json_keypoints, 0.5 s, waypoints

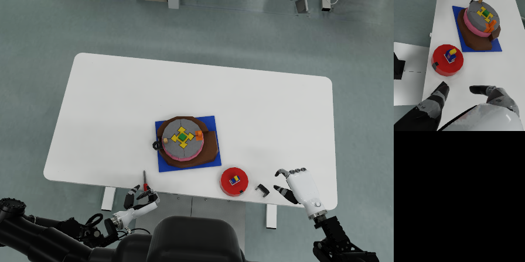R 298 -282 177, 27 64 -72, 94 -1 35, 28, tips 13 126 188, 16 174 205, -4 127 155, -24 136 149, -45 144 144. L 259 168 62, 81 11 -57, 2 -99 -16, 22, tips 14 109 200, 11 166 214, 23 124 157, 41 135 149, 59 146 140. Camera 66 -23 1223, 34 1 -94, 9 -100 2
{"right": {"points": [265.8, -359.3, 262.5, 275.6, -281.9, 168.2, 320.6, -282.1, 184.9], "thumb": [13.2, 126.1, 187.7], "index": [15.6, 174.1, 205.4], "middle": [-4.2, 127.2, 155.0], "ring": [-24.5, 135.7, 148.8], "little": [-44.8, 144.5, 143.8]}, "left": {"points": [160.9, 154.5, 130.7, 259.1, 147.6, 59.0, 258.1, 188.7, 65.7], "thumb": [13.5, 108.6, 199.6], "index": [10.7, 165.7, 213.9], "middle": [22.6, 124.0, 157.2], "ring": [40.7, 135.4, 148.8], "little": [58.7, 145.7, 140.1]}}

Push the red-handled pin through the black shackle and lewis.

{"right": {"points": [265.9, -359.3, 263.9, 274.4, -281.8, 168.9, 324.0, -282.2, 187.7], "thumb": [12.9, 126.5, 187.5], "index": [15.4, 173.4, 205.4], "little": [-44.7, 144.4, 143.8]}, "left": {"points": [164.6, 141.9, 129.5, 244.0, 136.8, 36.7, 234.0, 181.9, 37.2], "thumb": [13.9, 109.3, 199.5], "index": [10.7, 165.6, 213.9]}}
